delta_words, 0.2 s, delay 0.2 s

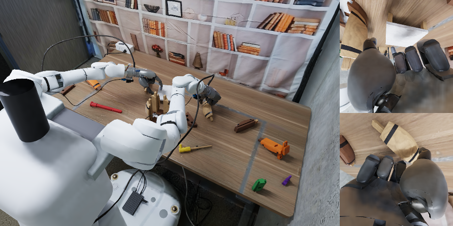R 224 925 937, -9 100 -1, -99 -9 -9, 54, tips -67 -132 233, -65 -199 232, -28 -136 138, -7 -141 132, 7 -152 120. L -78 863 977, 35 88 -31, 67 -1 74, 48, tips -69 138 222, -70 197 222, -32 148 126, -15 158 120, 5 162 111. Camera 965, 0 73 68, 100 0 0

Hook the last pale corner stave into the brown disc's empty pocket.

R left 2 down 17 near 2 tipaway 0 open 3t500500500i500500500 L right 0 tipaway 0 open 2i500499500m500500500
